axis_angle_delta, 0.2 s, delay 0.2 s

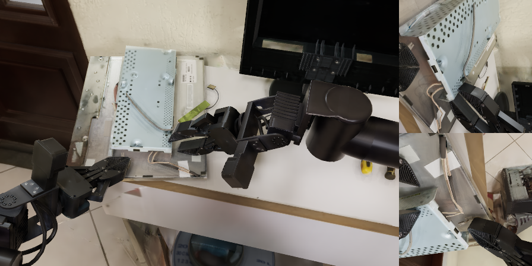R 483 207 38, 33 73 -60, 29 52 80, 29. L 446 328 34, 58 -67 -46, -75 -66 1, 0. Camera 39 227 707, 56 -8 -82, -15 -99 0

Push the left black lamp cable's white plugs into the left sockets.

right position: -0.5 0.1 -0.6; rotation: -0.58 0.72 0.38 1.0; gripper: 2.8
left position: 0.3 0.0 -0.1; rotation: 0.11 -0.68 -0.73 1.2; gripper: 0.8
